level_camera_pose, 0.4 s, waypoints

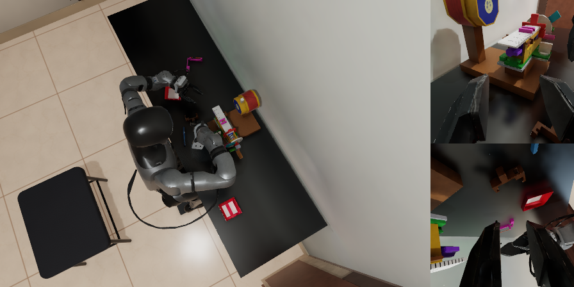R -81 1140 422, -24 75 62, -95 -32 2, 24. L -81 1137 541, 85 9 -52, -52 0 -85, 47. Camera 1257, 0 96 28, 100 0 0
R480785356476575562405468502024 L480784385585509448448500415047

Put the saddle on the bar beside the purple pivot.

R476801362482579558405500470024
